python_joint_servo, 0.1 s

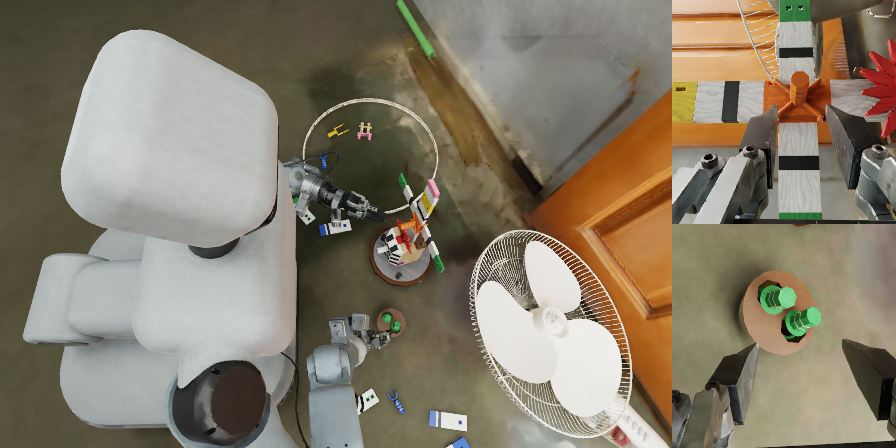R joints 162 -47 91 107 25 -35 33, 299 -59 119, 54 34 -77, 83 -8 55, 57. L joints 112 -64 -35 -101 81 -20 -40, 304 226 312, 90 -44 0, 0 0 -100, 31. Camera 159 -190 1290, 1 38 -93, 100 -3 0
right.servo_j([2.823, -0.815, 1.590, 1.876, 0.431, -0.613, 0.583])
right.gripper.move(0.057)
left.servo_j([1.958, -1.124, -0.614, -1.767, 1.411, -0.343, -0.706])
left.gripper.move(0.031)

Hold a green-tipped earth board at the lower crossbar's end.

right.servo_j([2.827, -0.791, 1.612, 1.862, 0.543, -0.610, 0.578])
right.gripper.move(0.058)
left.gripper.move(0.032)
